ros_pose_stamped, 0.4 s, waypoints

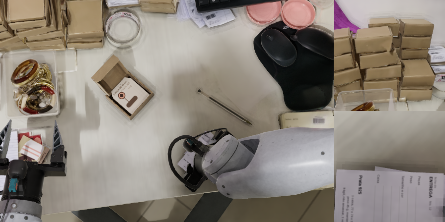R 276 -113 15, 21 16 -96, 69 -72 3, 79. L 359 200 194, 95 -14 -27, -15 -99 0, 83. Camera 150 -25 1202, 20 -3 -98, -13 -99 0
right_pose: {position: {x: 0.2762, y: -0.1133, z: 0.0147}, orientation: {x: -0.919, y: -0.372, z: -0.127, w: 0.036}}
right_gripper: {position: 0.0790}
left_pose: {position: {x: 0.3589, y: 0.2002, z: 0.1937}, orientation: {x: 0.794, y: -0.060, z: 0.603, w: 0.042}}
left_gripper: {position: 0.0826}

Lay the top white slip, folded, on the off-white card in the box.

right_pose: {position: {x: 0.2694, y: -0.1046, z: 0.0150}, orientation: {x: -0.918, y: -0.374, z: -0.127, w: 0.039}}
right_gripper: {position: 0.0644}
